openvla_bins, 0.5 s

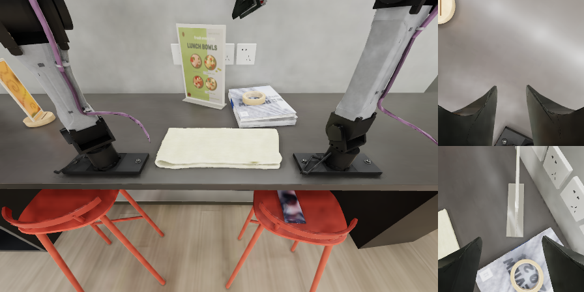R 63 -426 524, -81 13 57, 40 -57 71, 70. L -487 -234 491, -30 26 92, 87 -31 37, 33. Camera 343, 0 -77 -64

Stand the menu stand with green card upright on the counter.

123 127 127 128 128 129 206 128 128 128 128 128 128 97
